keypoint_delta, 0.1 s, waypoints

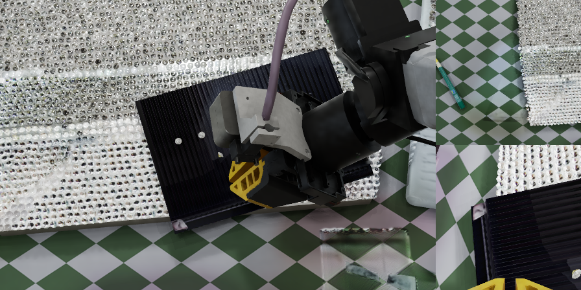R 14 664 235, -75 64 -17, -14 11 98, 5. L -273 399 260, -2 89 46, 100 1 2, 94. Camera 718, -1 93 38, 100 1 0

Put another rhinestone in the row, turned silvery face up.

R484450515527533518527528509 L500500500500499500500499500
